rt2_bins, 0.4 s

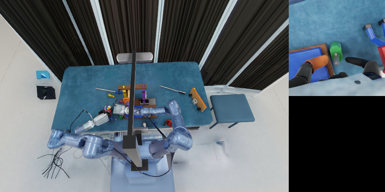R 326 161 56, -4 1 -100, 22 97 0, 31, tips 2 100 114, -8 127 135, -13 79 74, -29 85 66, -47 88 59. L 321 285 123, 76 9 -65, 14 -99 4, 34, tips -2 100 115, 14 132 135, 23 76 91, 36 82 75, 55 87 71. Camera -157 -29 1265, 47 -2 -88, -5 -100 -1

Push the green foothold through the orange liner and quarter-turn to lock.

0 127 129 128 128 128 128 255 129 131 120 129 118 124 128 128 128 128 128 128 128 128 128 128 128 128 128 128 128 157 128 128 128 128 128 128 128 128 128 128 128 128 128 128 128
